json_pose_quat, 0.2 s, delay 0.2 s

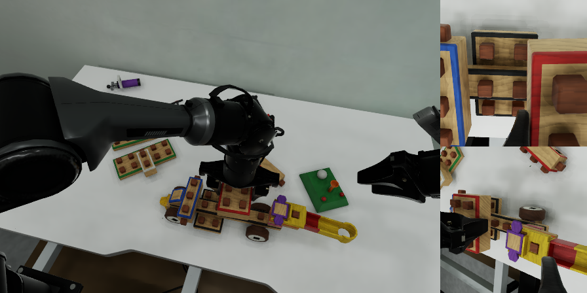R 289 -234 225, 14 63 -76, 9 -78 -62, 41. L 267 -5 135, -2 1 -100, 4 -100 -1, 63. Camera 21 -22 643, 56 12 -82, 21 -98 0
{"right": {"position": [0.289, -0.234, 0.225], "rotation": [0.333, -0.939, -0.017, -0.081], "gripper": 0.041}, "left": {"position": [0.267, -0.005, 0.135], "rotation": [0.005, -1.000, -0.018, 0.007], "gripper": 0.063}}

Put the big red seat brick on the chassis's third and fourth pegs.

{"left": {"position": [0.259, -0.013, 0.115], "rotation": [0.001, -1.000, -0.004, 0.003], "gripper": 0.023}}
